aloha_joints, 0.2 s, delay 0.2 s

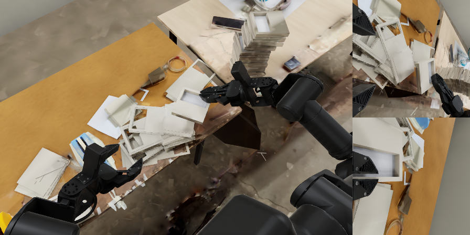R joints 11 -51 -25 -124 -46 54 26, 498 -339 134, 72 44 -54, 52 -86 -1, 10. L joints -44 44 -32 -128 56 66 -21, 446 11 187, 30 -78 -55, -93 -36 1, 84. Camera 127 78 948, 38 -29 -88, -61 -79 0
[-0.765, 0.775, -0.558, -2.226, 0.982, 1.149, -0.373, 0.77, 0.197, -0.894, -0.435, -2.157, -0.800, 0.938, 0.462, 0.09]

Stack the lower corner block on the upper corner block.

[-1.118, 0.574, -0.880, -1.890, 0.739, 0.958, -0.832, 0.78, -0.181, -1.077, 0.000, -1.930, -0.721, 0.704, 0.823, 0.00]
